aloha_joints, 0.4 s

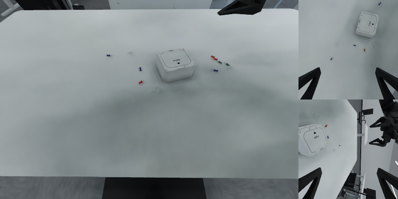R joints -82 50 64 -89 24 33 -70, 559 -144 204, -17 92 -34, 3 35 94, 100. L joints 126 -47 -103 108 117 -1 -71, 509 132 233, 21 -36 -91, -87 -50 0, 99. Torso joints 160. Base. Camera 216 23 288, 51 1 -86, 1 -100 -1
[2.191, -0.822, -1.806, 1.882, 2.040, -0.019, -1.232, 0.99, -1.437, 0.865, 1.113, -1.557, 0.413, 0.580, -1.229, 1.00, 0.160, 0.000, 0.000, 0.000]

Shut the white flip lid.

[2.191, -0.821, -1.811, 1.882, 2.040, -0.020, -1.229, 1.00, -1.455, 0.870, 1.112, -1.543, 0.413, 0.589, -1.249, 1.00, 0.160, 0.000, 0.000, 0.000]
